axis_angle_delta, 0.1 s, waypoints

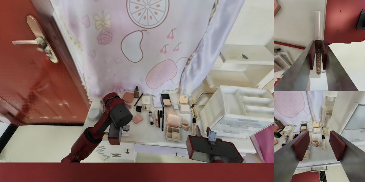R 331 -289 167, 89 -17 -42, -18 -98 0, 40. L 358 87 61, 0 1 -100, -100 6 0, 12. Base. Head 0 50. Camera 95 0 708, 65 0 -76, 0 -100 0

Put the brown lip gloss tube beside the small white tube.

right position: 0.0 0.0 0.0; rotation: 0.33 -0.89 -0.32 0.3
left position: 0.1 -0.2 0.9; rotation: -0.95 0.03 -0.31 0.5; gripper: 0.2
base: 0.0 0.0 0.0
head: 0.0 -0.3
